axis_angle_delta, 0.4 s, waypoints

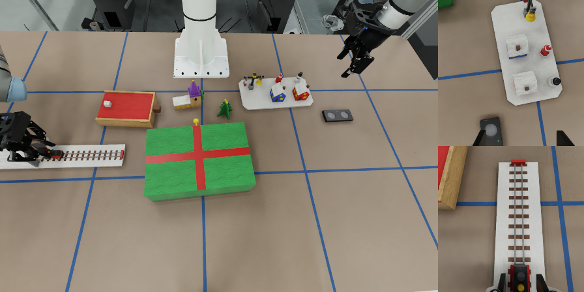R 508 -539 63, 1 26 -97, 100 -2 0, 43. L 276 510 206, -2 -14 -99, -99 14 0, 88. Camera 804 7 707, -41 7 -91, 6 100 5

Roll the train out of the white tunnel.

right position: 0.0 0.5 -1.6; rotation: 0.15 -0.46 0.87 0.1; gripper: 4.4
left position: 0.0 0.0 0.0; rotation: -0.36 0.39 0.85 0.1
